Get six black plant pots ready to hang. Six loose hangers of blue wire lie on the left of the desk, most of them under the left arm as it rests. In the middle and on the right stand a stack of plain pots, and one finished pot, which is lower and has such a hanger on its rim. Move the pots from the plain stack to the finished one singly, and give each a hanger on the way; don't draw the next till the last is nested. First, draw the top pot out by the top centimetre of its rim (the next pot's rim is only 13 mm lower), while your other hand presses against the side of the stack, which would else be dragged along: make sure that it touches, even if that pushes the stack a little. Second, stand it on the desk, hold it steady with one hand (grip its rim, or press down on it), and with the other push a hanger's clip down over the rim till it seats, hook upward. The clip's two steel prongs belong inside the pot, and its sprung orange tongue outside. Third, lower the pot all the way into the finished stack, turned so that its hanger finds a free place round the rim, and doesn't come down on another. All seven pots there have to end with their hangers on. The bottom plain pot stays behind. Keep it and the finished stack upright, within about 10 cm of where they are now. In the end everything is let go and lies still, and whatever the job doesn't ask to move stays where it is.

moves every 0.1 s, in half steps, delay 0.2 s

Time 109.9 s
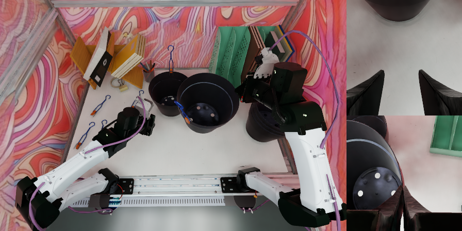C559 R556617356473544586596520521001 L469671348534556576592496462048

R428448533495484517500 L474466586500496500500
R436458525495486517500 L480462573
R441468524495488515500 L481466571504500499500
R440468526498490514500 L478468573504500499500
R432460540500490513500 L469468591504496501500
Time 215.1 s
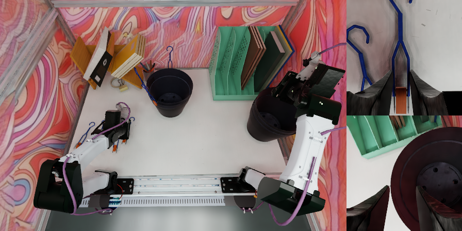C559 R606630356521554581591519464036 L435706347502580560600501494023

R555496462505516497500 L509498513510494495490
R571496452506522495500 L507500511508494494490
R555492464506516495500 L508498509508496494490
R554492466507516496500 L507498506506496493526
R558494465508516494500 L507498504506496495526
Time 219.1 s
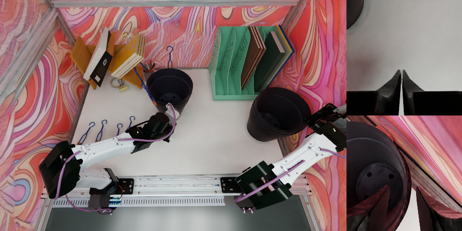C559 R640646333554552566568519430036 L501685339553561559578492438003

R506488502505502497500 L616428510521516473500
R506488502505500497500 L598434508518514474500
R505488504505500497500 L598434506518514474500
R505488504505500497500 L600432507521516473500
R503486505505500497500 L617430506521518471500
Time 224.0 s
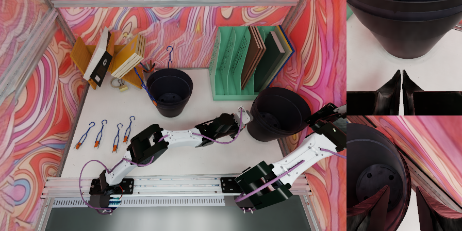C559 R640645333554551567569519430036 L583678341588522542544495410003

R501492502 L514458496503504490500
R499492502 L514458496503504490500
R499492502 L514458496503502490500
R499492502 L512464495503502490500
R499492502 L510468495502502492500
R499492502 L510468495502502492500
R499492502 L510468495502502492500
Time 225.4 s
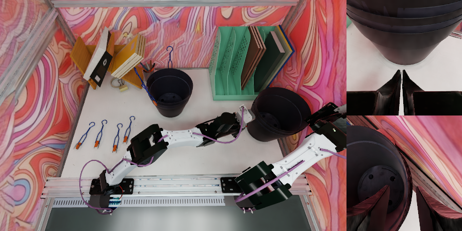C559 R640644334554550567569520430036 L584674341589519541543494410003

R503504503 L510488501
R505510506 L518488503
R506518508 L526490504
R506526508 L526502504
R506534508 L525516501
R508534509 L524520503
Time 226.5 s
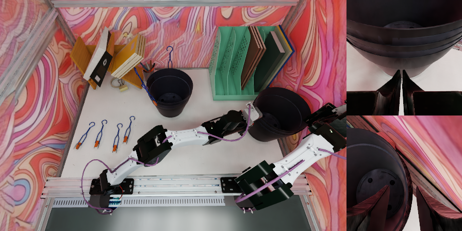C559 R641647336555548569569520431036 L592671342590516541542494410003

R502526501498502501492 L510512501
R502524501498502501494 L510512503
R500520500 L508512502
R500516500 L506514502
R498516499 L506514502
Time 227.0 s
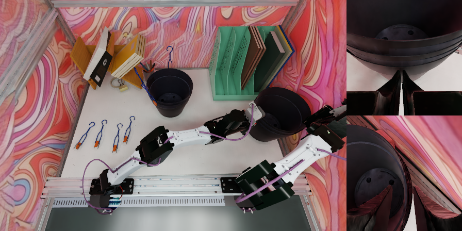C559 R641650336554548569569520431029 L594671343590516541542494409003

R498516499 L504514501
R498514499 L501514502
R499512498 L499514502
R499512498 L499514502
R499514498 L499512502
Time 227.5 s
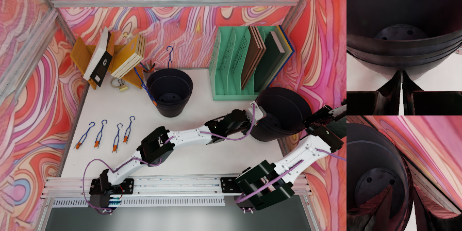C559 R641650336554548569569520431029 L595671343590516540542494409003

R499512498 L499514502
R499514498 L499512502
R499514498 L499512502
R499514498 L499512502
R499514498 L499512502
R499514498 L499512502
R501512498 L499512502
R501508498 L499510502
R501504498 L499506502
hold
L500496500
L499496502
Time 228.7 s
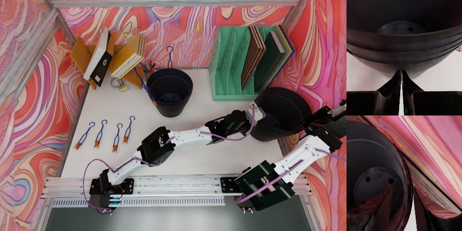C559 R641651336555549568569520430029 L595673343590518540542494409003

L500496500
L500496500
hold
L500496500
L500496500
L500496500
L500496500
L500496500
R500500500500500500472 L502496501
R500500500500500500472 L506498502
R500500500500500500483 L505498504
L504504501
L500506500
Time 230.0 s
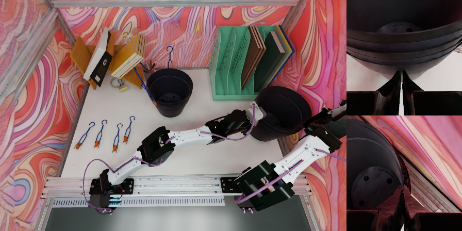C559 R642651336556549567568519430001 L595671343590517540542494409003

L500506500
L500506500
L500506500
L500506500
L500506500
L500506500
L500506500
L500506500
L500506500
L500506500
L500504500
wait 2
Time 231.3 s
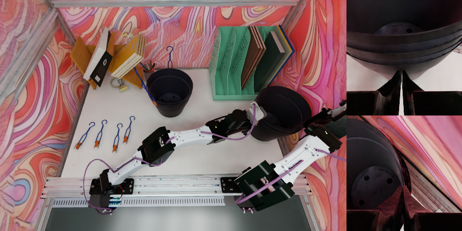C559 R641651336555549568569519430001 L595672343590518540542494409003

L501500502
L503498503
L503498503
L504494501
L502488501
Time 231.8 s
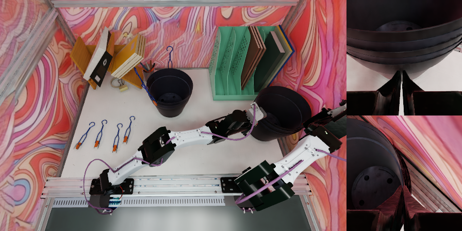C559 R641651336555549568569520430001 L596674343590518540542494409003

L502482501
L502482501
L501482502
L502482501
L502482501
L501484502
L502484501
L501484502
L501484502
L501484502
L501484502
L501484502
L502484501
L502484501
L502486501
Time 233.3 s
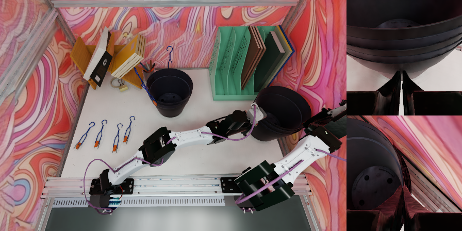C559 R641651336555549568569520430001 L596674343590519540542494409003

L502488501
L502488501
L502488501
L502488501
L501490502
L502490501
L502490501
L502490501
L502492501
R500492500 L502492501
R498482499 L502492501
R496466499 L501492502
R494448498499500502500 L503492503
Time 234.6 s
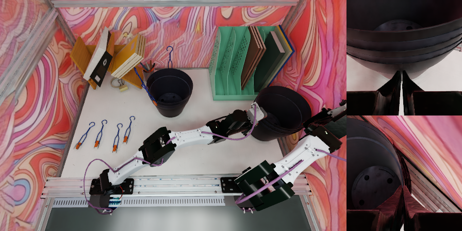C559 R642651336555549568569520430001 L596673343590519540542494409003

R492428498 L504496501
R492408500504500495500 L504498501
R488388498509498490500
R484376497512496487500 L502504501
R488394498512496487500 L502504501
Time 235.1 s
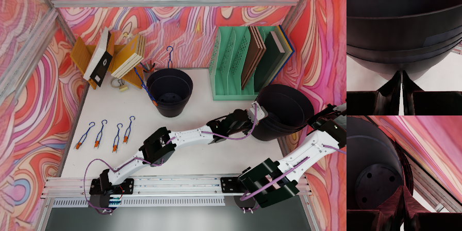C559 R641644336553553566568521429001 L596672343590518540542494409003

R489394497512496487500 L502504501
R487396496512496487500 L501506502
R489404497512498487500 L500506500
R487396494515498484500 L500508500
R488394490515498484500 L499510502
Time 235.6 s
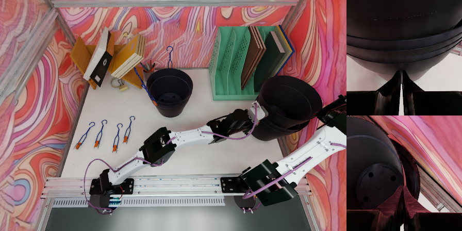C559 R638630336552550570570522432001 L597671343590517540542494409003

R491388489516500482500 L499508502
R493386489516500480500 L500508500
R495400490516502480500 L477510493
R497412489514502481500 L456512485
R501432490511504484500 L428510476
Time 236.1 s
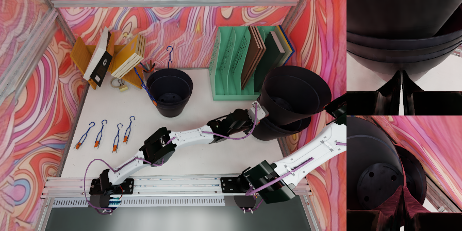C559 R636617335551544574573523435001 L597671344590516540542494409003

R504444493511504484500 L408480473497500503500
R504452493509504484500 L426434482502498492500
R502446492511504484500 L429394493501496490500
R498438491511502484500 L424392502498494493500
R494430492511502483500 L407422504491494503500
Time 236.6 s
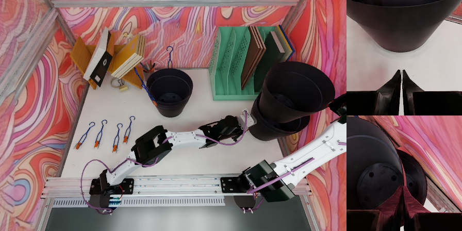C559 R635614335551544574573524436001 L585678339589524540542495410003

R488422492513498483500 L396444506486492512500
R479422492513496483500 L389460517482490520500
R475424494513494483500 L384474520478490525500
R481434494511496484500 L403490511480492523500
R473436494511494484500 L403496504478494525500
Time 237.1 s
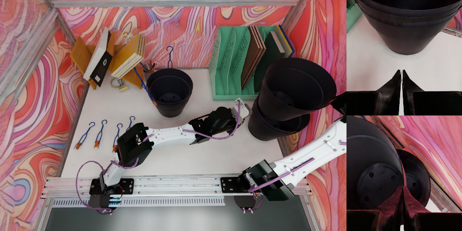C559 R632608335548541577575525440001 L572661341587525543546492412002

R466436496511492484500 L400498499477494527500
R457432498511488483500 L389498500475494528500
R463436497510490482500 L401496502478494525500
R454440499510486482500 L397488503479492523500
R446446500509482484500 L396486498479492523500
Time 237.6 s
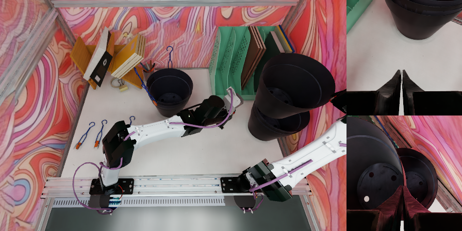C559 R626603334544539581578527444001 L559656344581537545552489415002

R437448502507478483500 L390480498476492524500
R446450500508482481500 L404474499480494517500
R441454501508480481500 L404462499481492515540
R439462501508478481500 L401458496481492513540
R429462502508474481500 L391460495478490517540
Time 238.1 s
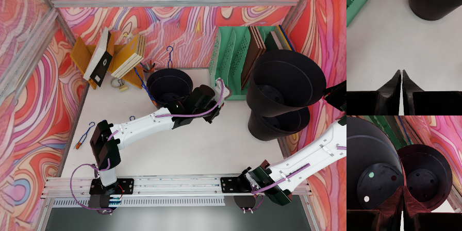C559 R617600336534539586584528454001 L546652347575549545558487419013

R439456496510480480500 L404468492481492513518
R437458496510478480500 L400468491481490513513
R437464496512476481500 L398470486481492515500
R431470500510470480500 L389470488478490517500
R444472500510476480500 L403474488481492513500
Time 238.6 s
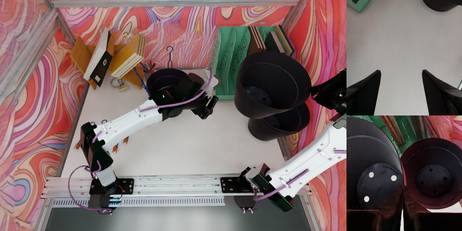C559 R606600338520540590590529467001 L532646349568557546563485424058

R448482501510476482500 L400474485481490513500
R451492502509476484500 L397476480480490513500
R446500505507472483500 L387476479479488515500
R458492506509478484500 L401478481482490511500
R460492507511476483500 L399480476482488511500
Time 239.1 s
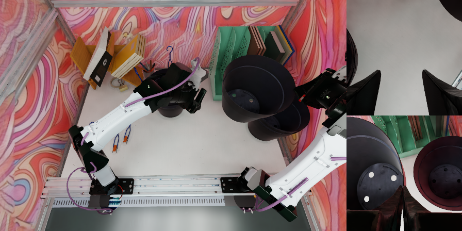C559 R594602338504540592595528484001 L518640351561564546570484430058

R464498508511476483500 L397480474480488511500
R457506510512472481500 L387482475478486512500
R467496511514476481500 L403486475480488511500
R467496513516476480500 L400488470480488511500
R469498514516476480500 L398492465480488511500
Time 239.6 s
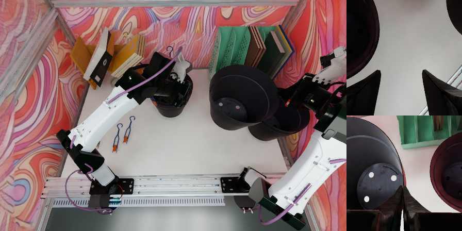C559 R584608339487543589596528500001 L503634353554570548577483439058

R460508515516472482500 L387492466478486512500
R471500514516478482500 L401494468482488511500
R473502515518478482500 L402496465480488511500
R470506518520476483500 L401504460480490511500
R461516520517472484500 L388508462478486512500
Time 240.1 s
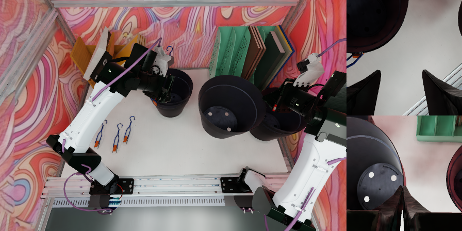C559 R576615340474545585595526516001 L488632354546575548584482448058

R471506519517478484500 L404506465480490511500
R471504519521478485500 L410514460478490512500
R471510519521476485500 L412524459476492512500
R461526520519472487500 L401536462471488512500
R468512517520476489500 L415532462476490512500
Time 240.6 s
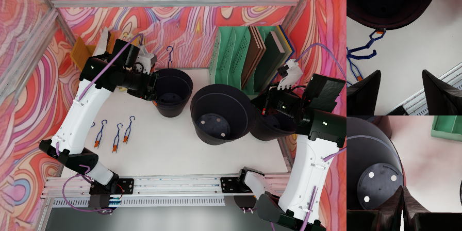C559 R568624342461548578592525531001 L473632354537581546590482460058

R469510520522478490500 L421546458471492512500
R471512521524478490500 L424560454467492513500
R463522520524474490500 L415574456462490516500
R470512518523480492500 L427562459467490513500
R475510520523482492500 L435568460467492513500
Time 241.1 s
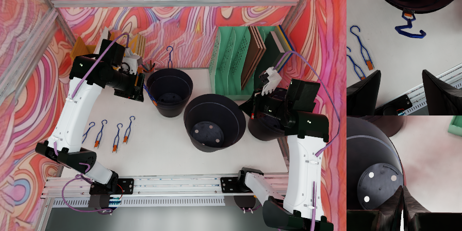C559 R560635342449551569586525545001 L458638355527587541595484472058

R477508520525484493500 L439574461464494514500
R471518521523480494500 L430590462459490517500
R478508518523484494500 L441572466464492514500
R484506520523488494500 L447582468462494516500
R485506521525490495500 L453594469459496517500
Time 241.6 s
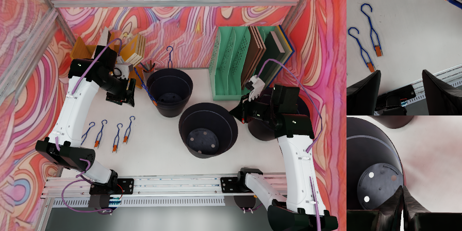C559 R554645342442553562580526554001 L447648354519593532598487482058

R484518520522488496500 L449612468453494519500
R489506517522490496500 L457592470459496517500
R494500521524492497500 L461590476463496518500
R494498521526494497500 L464590475465498519500
R490508518524492497500 L460604472461496520500
